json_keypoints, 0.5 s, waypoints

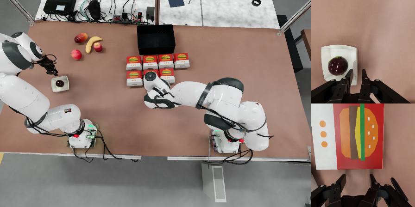R 263 29 23, -1 -2 -100, -98 21 0, 60. L 415 793 82, -14 -5 -99, 95 28 -15, 25. Camera -143 -2 1133, 30 0 -95, 3 -100 1
{"right": {"points": [263.3, 30.5, 143.0, 301.7, 20.0, 23.0, 223.6, 37.1, 23.1]}, "left": {"points": [432.2, 798.3, 200.3, 436.1, 798.9, 78.3, 393.8, 786.6, 85.0]}}

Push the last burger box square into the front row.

{"right": {"points": [268.0, 28.5, 144.2, 307.7, 19.2, 24.4, 229.2, 36.4, 24.0]}, "left": {"points": [431.5, 798.6, 200.7, 435.1, 799.7, 78.7, 392.9, 787.6, 85.4]}}
